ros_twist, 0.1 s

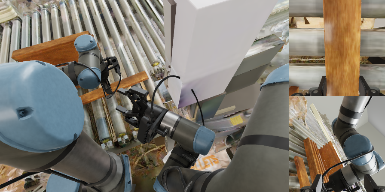R 296 211 243, 26 97 0, 53 -14 84, 70. L 443 379 31, -1 0 -100, -80 -60 1, 52. Camera 67 -10 743, 45 24 -86, 27 -96 -13

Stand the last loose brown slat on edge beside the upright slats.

right_twist: {linear: {x: 0.000, y: 0.000, z: 0.000}, angular: {x: 0.00, y: 0.00, z: 0.00}}
right_gripper: {position: 0.070}
left_twist: {linear: {x: -0.004, y: 0.003, z: 0.152}, angular: {x: -0.09, y: 0.42, z: -0.66}}
left_gripper: {position: 0.012}
